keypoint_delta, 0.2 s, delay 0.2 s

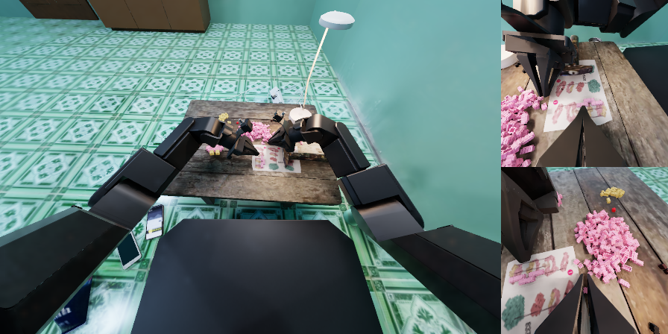R 85 424 362, -71 66 23, 29 -1 96, 6. L 24 404 292, 85 50 -15, -16 -1 -99, 0. Base. Camera 439, 1 86 50, 100 -1 0

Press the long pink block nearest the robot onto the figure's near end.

R500500501496501487507500519 L500500500500500500500500500 B500500500
